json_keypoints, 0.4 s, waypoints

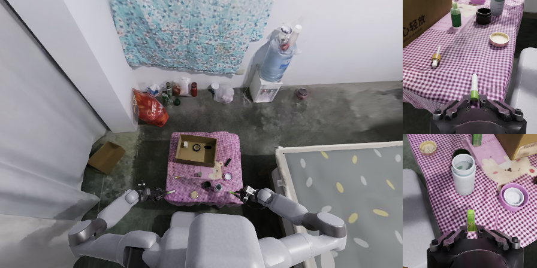R 338 -221 61, 18 46 -87, 93 -36 0, 14. L 317 254 13, 27 -65 -71, -92 -38 0, 13. Camera 78 26 1446, 46 1 -89, 7 -100 2
{"right": {"points": [316.3, -276.8, 165.2, 321.7, -215.0, 61.1, 353.4, -227.2, 61.1]}, "left": {"points": [284.5, 332.7, 97.5, 302.0, 248.0, 12.7, 332.5, 260.6, 12.9]}}

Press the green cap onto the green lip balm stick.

{"right": {"points": [346.6, -228.8, 247.1, 332.5, -167.9, 144.2, 351.8, -171.9, 141.2]}, "left": {"points": [283.6, 268.3, 163.4, 314.7, 184.2, 82.9, 333.5, 189.0, 87.7]}}
